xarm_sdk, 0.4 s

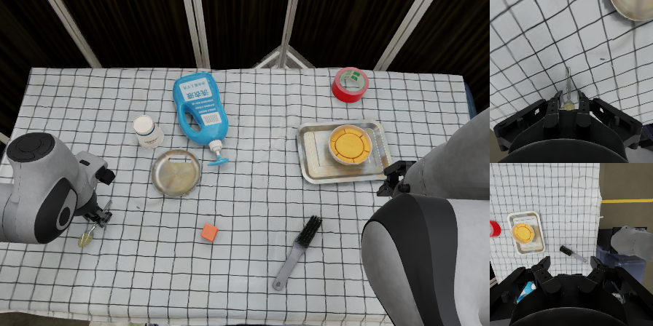R 331 -256 308, -2 -2 -100, -100 0 2, 85. L 368 351 33, -16 7 -98, -38 -92 -1, 32. Camera 220 -20 827, 37 0 -93, 3 -100 1
right.set_servo_cartesian([330.7, -255.7, 307.6, 179.1, -1.1, -90.1])
right.set_gripper_position(849)
left.set_servo_cartesian([367.7, 350.6, 33.4, -179.6, 10.2, -22.4])
left.set_gripper_position(318)

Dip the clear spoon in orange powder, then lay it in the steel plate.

left.set_servo_cartesian([374.6, 350.4, 20.0, -180.0, 10.2, -22.2])
left.set_gripper_position(317)
